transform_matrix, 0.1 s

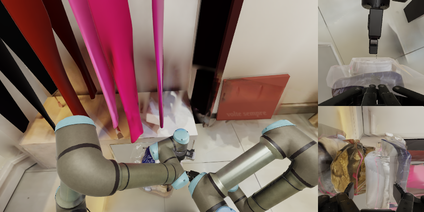R 319 -209 -107, 43 89 -15, 6 13 99, 70. L 339 -161 18, 0 0 -100, -93 37 0, 0. Camera -94 -54 987, 69 -1 -72, -5 -100 -3
right matrix: -0.903 0.058 0.427 0.319 0.430 0.133 0.893 -0.209 -0.005 0.989 -0.145 -0.107; gripper: 0.070
left matrix: -0.371 -0.929 0.002 0.339 -0.929 0.371 0.000 -0.161 -0.001 -0.002 -1.000 0.018; gripper: 0.000

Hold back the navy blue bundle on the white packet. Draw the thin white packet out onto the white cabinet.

right matrix: -0.899 0.021 0.437 0.328 0.438 0.041 0.898 -0.193 0.001 0.999 -0.046 -0.113; gripper: 0.064
left matrix: -0.353 -0.936 0.002 0.343 -0.936 0.353 0.000 -0.154 -0.001 -0.002 -1.000 0.004
